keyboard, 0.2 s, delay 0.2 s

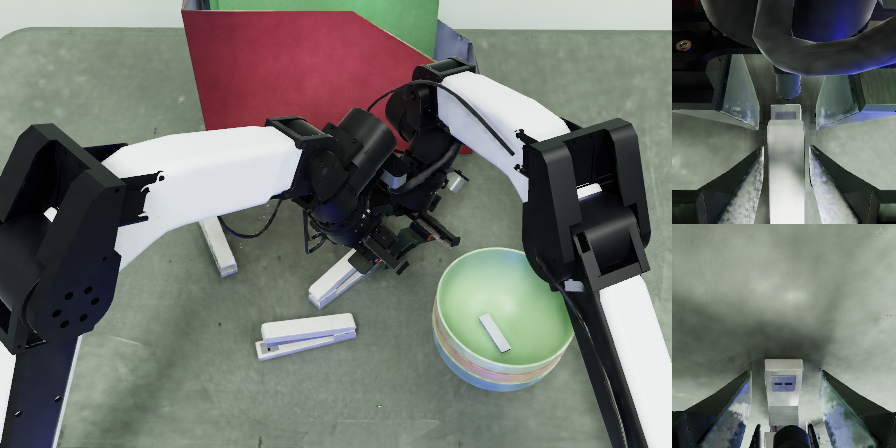R 53 678 488, -38 86 -34, 65 -1 -76, 39. L 32 654 472, 26 94 22, 66 -1 -75, 28. Camera 691, 0 78 62, 100 0 0

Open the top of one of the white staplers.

R> x39 L> x13
